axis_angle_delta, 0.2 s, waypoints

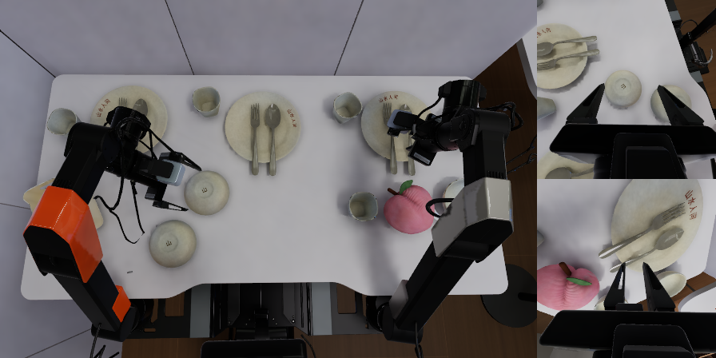R 422 -366 98, 23 4 -97, 88 -43 19, 25. L 298 158 119, -18 -69 -70, -97 25 1, 93. Camera 152 -2 850, 23 -2 -97, 1 -100 2

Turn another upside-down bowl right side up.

right position: -0.4 2.7 0.8; rotation: 0.72 -0.12 0.68 2.0; gripper: 2.6
left position: 0.3 0.3 -0.4; rotation: 0.96 -0.28 0.04 0.3; gripper: 9.4
